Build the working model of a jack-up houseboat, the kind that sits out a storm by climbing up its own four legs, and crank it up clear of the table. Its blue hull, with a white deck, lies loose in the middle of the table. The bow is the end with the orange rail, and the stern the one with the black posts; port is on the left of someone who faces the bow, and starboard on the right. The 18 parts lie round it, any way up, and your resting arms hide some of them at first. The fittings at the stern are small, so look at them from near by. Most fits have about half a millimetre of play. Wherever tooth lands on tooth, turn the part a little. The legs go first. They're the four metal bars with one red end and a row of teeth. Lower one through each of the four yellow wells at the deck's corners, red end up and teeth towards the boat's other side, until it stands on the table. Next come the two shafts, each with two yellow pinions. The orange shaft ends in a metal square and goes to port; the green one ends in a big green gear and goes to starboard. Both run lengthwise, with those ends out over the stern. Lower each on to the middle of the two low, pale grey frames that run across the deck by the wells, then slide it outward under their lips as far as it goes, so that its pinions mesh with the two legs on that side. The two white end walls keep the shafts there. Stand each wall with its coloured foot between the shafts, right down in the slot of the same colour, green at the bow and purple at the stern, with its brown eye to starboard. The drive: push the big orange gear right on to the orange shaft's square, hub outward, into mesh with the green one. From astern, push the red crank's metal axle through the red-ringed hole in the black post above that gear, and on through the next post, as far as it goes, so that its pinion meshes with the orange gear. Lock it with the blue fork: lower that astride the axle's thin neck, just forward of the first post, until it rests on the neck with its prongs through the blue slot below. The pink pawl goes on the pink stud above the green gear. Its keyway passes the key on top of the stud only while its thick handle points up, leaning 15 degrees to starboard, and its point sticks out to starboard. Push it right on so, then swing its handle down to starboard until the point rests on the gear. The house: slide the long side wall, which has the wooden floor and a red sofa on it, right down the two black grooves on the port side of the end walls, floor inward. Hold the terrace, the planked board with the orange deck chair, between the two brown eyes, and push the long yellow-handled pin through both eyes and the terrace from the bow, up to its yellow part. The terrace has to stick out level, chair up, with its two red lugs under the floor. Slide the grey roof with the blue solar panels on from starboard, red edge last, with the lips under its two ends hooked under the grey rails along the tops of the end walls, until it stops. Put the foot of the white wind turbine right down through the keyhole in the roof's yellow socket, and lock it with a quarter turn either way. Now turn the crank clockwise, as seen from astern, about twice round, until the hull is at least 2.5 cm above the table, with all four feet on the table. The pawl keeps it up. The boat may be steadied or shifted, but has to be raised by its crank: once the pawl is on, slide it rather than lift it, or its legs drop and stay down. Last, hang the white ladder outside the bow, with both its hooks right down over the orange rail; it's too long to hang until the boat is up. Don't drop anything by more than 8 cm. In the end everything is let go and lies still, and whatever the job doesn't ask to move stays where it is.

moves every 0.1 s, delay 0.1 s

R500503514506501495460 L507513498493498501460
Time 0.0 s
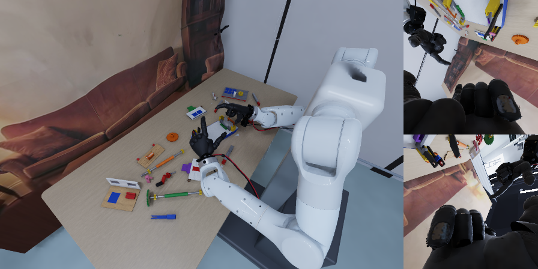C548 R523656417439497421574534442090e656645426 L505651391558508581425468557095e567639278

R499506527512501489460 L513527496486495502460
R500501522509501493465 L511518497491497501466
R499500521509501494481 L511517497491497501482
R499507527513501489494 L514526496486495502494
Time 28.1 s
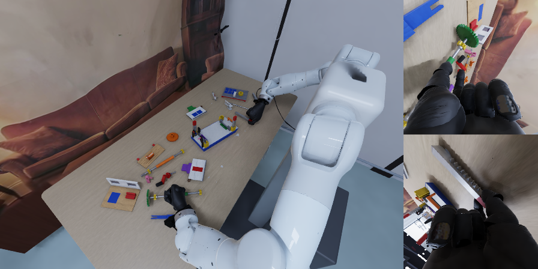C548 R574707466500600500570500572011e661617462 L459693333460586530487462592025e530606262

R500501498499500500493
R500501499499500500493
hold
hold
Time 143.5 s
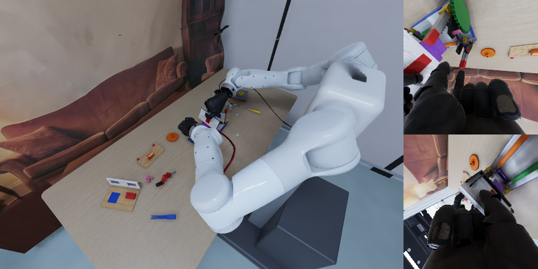C548 R501662431474596494561521576005e616625461 L485668416541563566416498554032e504605293

R484506498504494484499 L480506509490509514500
R479511497503495485499e451469498 L480507510490509513500
R473515497503496488499e448466491 L480507509490509513500
R483523502504498493499 L480507509491508514500
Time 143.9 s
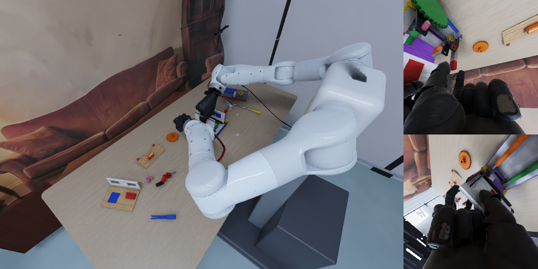C548 R494666429496600496558506582005e599617460 L477671420535579550426491566032e501603300

R492527503502500498499 L480509509490508514500
R499520502 L481510509490509513500
R501508499 L480509509490509513500
Re498493503 L480510508490509514500
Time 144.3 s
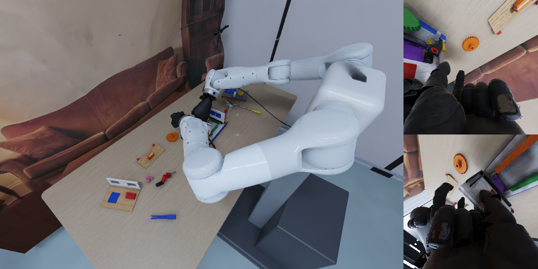C548 R490674429500600498557501582005e591614457 L469676423522592531439488578032e498601310

Re498492504 L480511509490509514500e499501522
R501501503 L480512508490508513500e500503522
L480512509490508513500
L481514508490509513500
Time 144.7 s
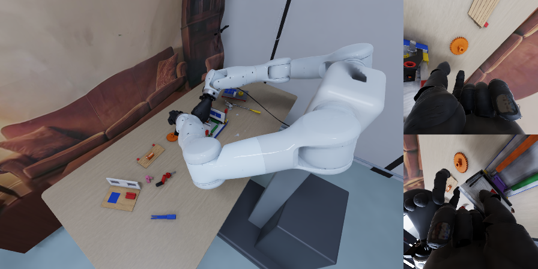C548 R490673429500600498557502582005e590612458 L461681427506599515453490588032e498601319

L480514508490509513500
L481515507491508513500
Re497491504 L484514508492506511500
Re497490504 L487512506494505508500
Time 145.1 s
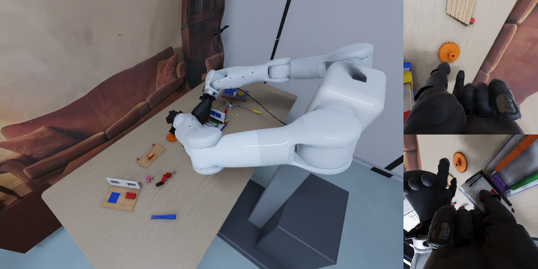C548 R490673428500600497557503582005e590612458 L454688429489599501465495593032e499602329

R500501503 L490509505496504507500
L492509502496503506500
L495508502496503504500
L496506503497503503500
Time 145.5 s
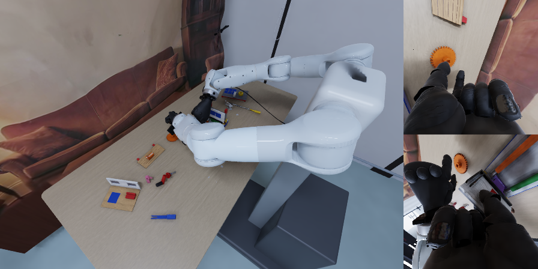C548 R490674429500600499557501582005e590610459 L451691431481598497470497595032e501603335

L495505503498502503500
Re498492503 L496506502498502503500
Re498491503 L496506502498502503500
R501501503 L498505502498502502500
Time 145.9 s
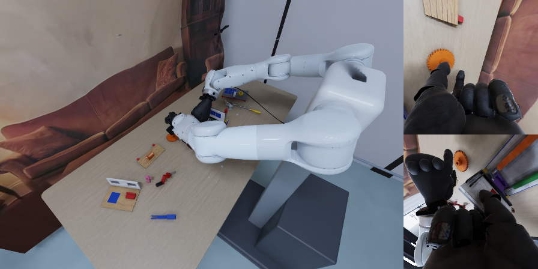C548 R490673428500600497557502582005e590609459 L449693431477597494473499596032e502604338

L500502501
hold
hold
hold
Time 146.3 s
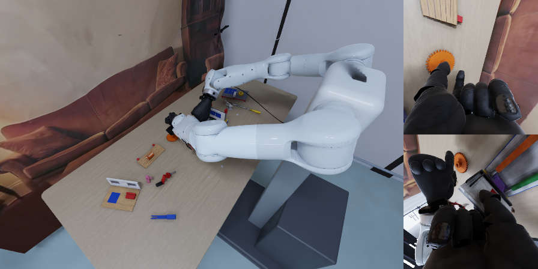C548 R490674429500600498557502582005e590608460 L449694432476597493474501597032e503604339

hold
hold
hold
hold
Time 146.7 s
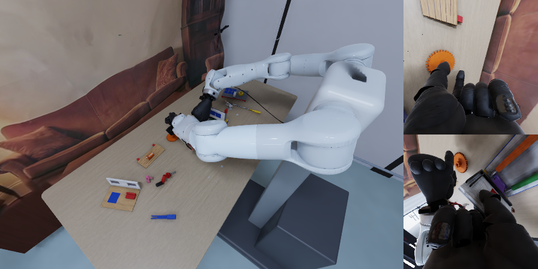C548 R490674429500600498557502582005e590608460 L449694432476597493474501597032e503604339

R500502500499501500499
R500504501497502501499
R501506501497501501499
R502506500
R501505498
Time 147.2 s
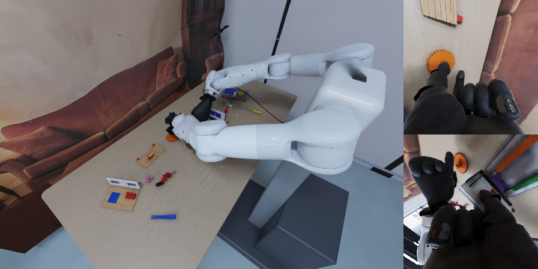C548 R490674429498600496558505581005e590609460 L449694432476597493474501597032e503604339

R501505497
R501506498
R500506498e496496499
R501505498e497496500
